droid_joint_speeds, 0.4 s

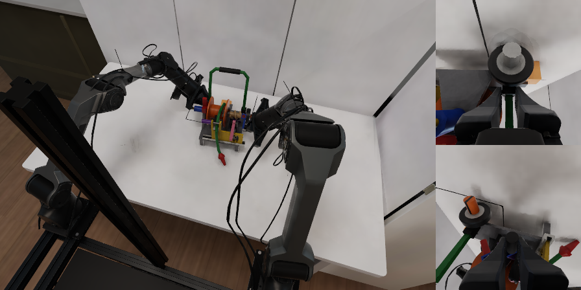R joints 10 116 -73 42 36 61, 425 -138 84, 26 46 -85, -94 -6 -32, 15. L joints -13 146 -123 -48 64 -88, 502 38 75, 6 -71 -70, 100 9 0, 18. Camera -159 -195 799, 55 16 -82, 29 -96 0

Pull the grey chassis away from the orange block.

[0.00, -0.08, 0.01, -0.06, 0.05, 0.07, 1.00, 0.00, 0.00, 0.00, 0.00, 0.00, 0.00, 1.00]
